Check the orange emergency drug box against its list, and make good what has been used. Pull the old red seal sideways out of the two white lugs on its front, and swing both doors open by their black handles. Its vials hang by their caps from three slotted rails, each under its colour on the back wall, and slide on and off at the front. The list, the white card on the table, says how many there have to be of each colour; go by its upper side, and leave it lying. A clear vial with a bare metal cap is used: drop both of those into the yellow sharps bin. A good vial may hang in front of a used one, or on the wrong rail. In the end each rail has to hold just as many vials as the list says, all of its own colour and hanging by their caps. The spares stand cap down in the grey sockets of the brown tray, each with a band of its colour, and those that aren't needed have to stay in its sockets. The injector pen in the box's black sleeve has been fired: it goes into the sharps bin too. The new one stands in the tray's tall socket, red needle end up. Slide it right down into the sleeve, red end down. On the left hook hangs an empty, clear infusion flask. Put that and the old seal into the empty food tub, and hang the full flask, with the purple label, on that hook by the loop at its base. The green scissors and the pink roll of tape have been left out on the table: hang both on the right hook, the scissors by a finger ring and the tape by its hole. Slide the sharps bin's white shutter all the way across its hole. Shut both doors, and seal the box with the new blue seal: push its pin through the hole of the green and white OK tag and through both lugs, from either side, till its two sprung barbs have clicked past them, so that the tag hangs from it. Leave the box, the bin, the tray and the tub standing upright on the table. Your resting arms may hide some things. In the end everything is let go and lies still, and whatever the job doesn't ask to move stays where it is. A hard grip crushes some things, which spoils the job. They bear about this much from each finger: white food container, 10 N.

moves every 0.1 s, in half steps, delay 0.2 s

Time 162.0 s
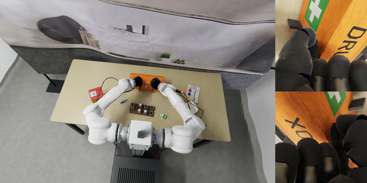C563 R546812424501600500539500408000e606764321 L509813428500600499560501580000e429765344

R493490489 L496456460
L499468466
L499490488
hold
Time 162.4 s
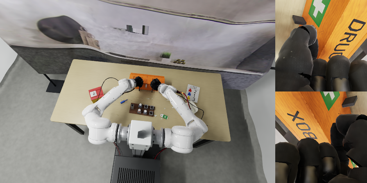C563 R545808419501600501539500408000e608764318 L510809424500600500560500580000e428765343

hold
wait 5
R507506487498506504540 L493504495500494498530
R513510473499512508540 L485508491498486496530
R532524439499524514523 L466518477495470490518
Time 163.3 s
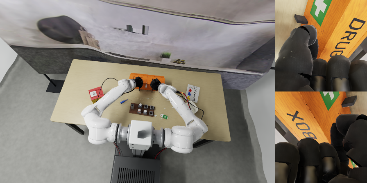C563 R545808419500600501538501408008e609764317 L509808423501600500559500581005e426765341

R545532411502536522506 L450524467494458484500
R548542393500538524500 L444534457492454485500
R545542391499538526500 L443534455490454485500
R546540393499538526500 L446532457490454483500
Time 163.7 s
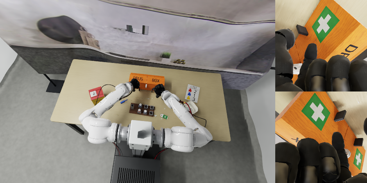C563 R552812407487599503518506402039e614764301 L502811419509600499538498593027e422768333

R548540393500538524500 L446532457492452483500
R548540393500538524500 L446534457492452485500
R548542393498538524500 L446534457490454485500
R550542393498540524500 L444532457490454485500
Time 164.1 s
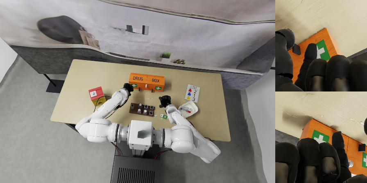C563 R562819386470595512487508401039e619759279 L490817412522598499503500600027e418771319

R550542393498540524500 L444530459492454485500
R536532420498528516500 L448530459492454483500
R525522447497518508500 L448530459492452483500
R514508479500508504500 L463524470495466488500
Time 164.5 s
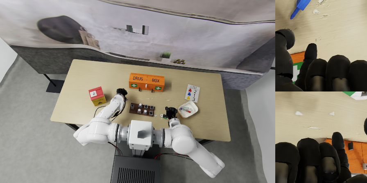C563 R570825368458588522462504408039e617753262 L479822405531595502473506596027e417773308

R505504491 L478516480497480492500
L491504493500490496500
hold
hold
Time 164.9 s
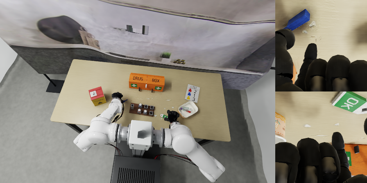C563 R574828362457587524454502411039e615751256 L471827399539592508450514586027e419774298

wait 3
R496518504 L504518500
R493534509500498500500 L508536501
R491542511 L512548499
R493540513500496500500 L514546499
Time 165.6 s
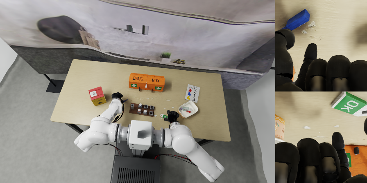C563 R573830362456587524455502411039e614752257 L471828399539592509449513585027e420775297

R493534509 L510538499
R495528509 L508532499
R492518505 L506522499
R494512505 L506516499
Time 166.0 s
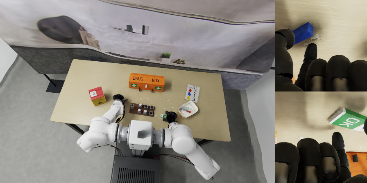C563 R572838364456587523456501410039e611758259 L473836399539592509449513585027e423777297

R496504504500500500460 L504508500500500500471
R498504500500500500460 L504504498498500500471
R500506496498500500478 L502502500500502500495
R500506496498500500478 L502502500500502500495
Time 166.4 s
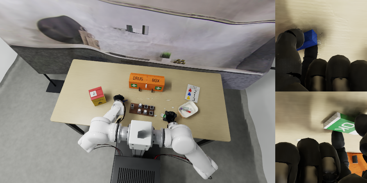C563 R571839365456587524457503410026e610759260 L473839399539592509449514585010e425777297

R500506496498500500478 L502502498500500500495
R500506496
R500506496
R500506496
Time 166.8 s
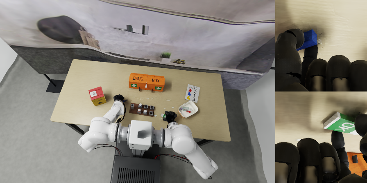C563 R571839365456586524457503410026e610759260 L474839400539592509449513585010e425777297

R500506496
R500506496
R500506496
R500506496
R500506496
R500506496
R500506496
R500506496
R500506496
R500494496 L500488500
R500482496 L500476500
R487448515503494506490 L519444508509504489495
R477422532505486512490 L540420514518508476495
R463414554510478517490 L554420519527510467495
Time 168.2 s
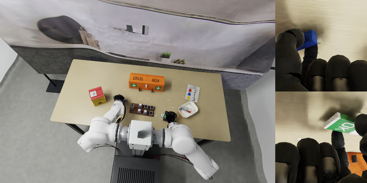C563 R571837364455586522457501410026e611758260 L475836399540591508450514585010e424777297

R456422565512472519490 L560432518530510463495
R455422571512472521490 L564442514528510461495
R457422573512472521490 L564442516528510463495
R457424573514472521490 L564442518528510463495
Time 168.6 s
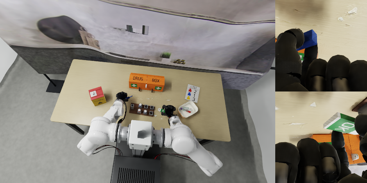C563 R562821374440578518473501404026e616756265 L487821402562576520460509591010e426777292

R459426574514474521490 L564444518528510461495
R457426573512472521490 L562444520528510461495
R455426571512472521490 L564444522528510461495
R457426573512474521490 L568442521528510461495
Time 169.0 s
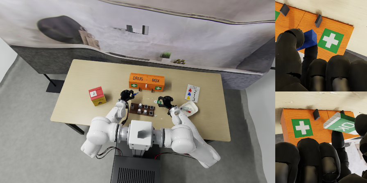C563 R554808386427567511490505401026e617760274 L500811404580553527468501595010e431779289

R455426573512472523490 L570444519528510461495
R455426573512472523490 L550460515522508474495
R455428575512474521490 L531476511513504485495
R467448555509482513490 L511486509507502491495
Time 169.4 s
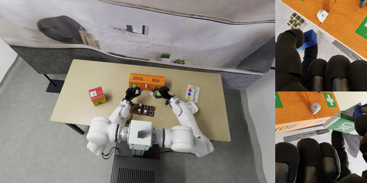C563 R543792401414551497512514402026e613767291 L515798408594520528474488596010e439782293

R481466536507488507490 L504492504
R492486517502494504490 L498494504
R497494508 L498494504
L498494502
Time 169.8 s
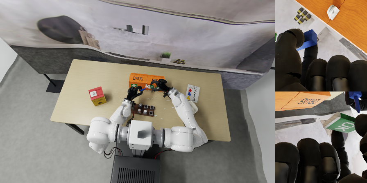C563 R537782410411543489522521405026e608769304 L518797409595514527475486596010e442783295

L498494502
L498496502
L498496502
hold
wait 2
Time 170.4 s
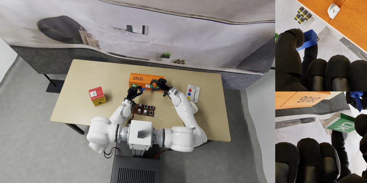C563 R537782411410543489522521405026e607769305 L518796409595514527475485596010e442783296

R494508499
R488514499
R486518497
R488518497
R488518497
R488520497
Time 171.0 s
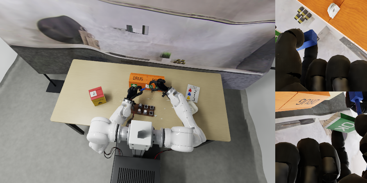C563 R535784411410543489522522405026e606770305 L518796409595514527475485596010e442783296

R488520499
R488520499
R488520499
R488518499
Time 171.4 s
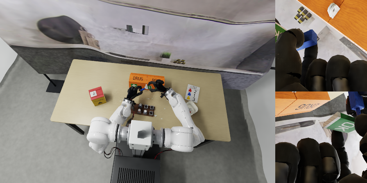C563 R532787411410543489522521405025e604772306 L518796409595514527475485596010e442783296

R488518499
R488518499
R494510499
R498504500
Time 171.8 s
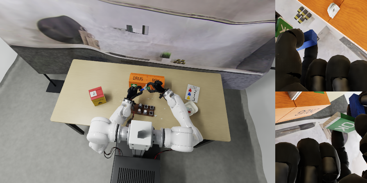C563 R530791411410543489522521405025e602773306 L518796409595514527475485596010e442783296

hold
hold
hold
hold
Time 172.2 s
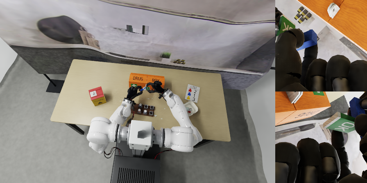C563 R529792411410543489522521405025e601773307 L518796409595514527475485596010e442783296

R500500500500500500522
R500500500500500500522
R500500500500500500515
hold
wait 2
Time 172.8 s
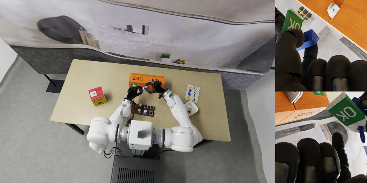C563 R529792411410543489522521405041e601773307 L518796409595514527475485596010e442783296

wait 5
R504494500
R508488499
R524472496
R536464494
R563474490 L498504502503498508495
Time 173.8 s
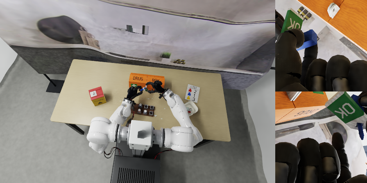C563 R530790410410543488523521405041e602772306 L518796409595514527475485596010e442783296

R583486482 L495506507505498514495
R594498477 L489512515513496527495
R592502475 L484518522520492538495
R594506477 L482524524520492542495
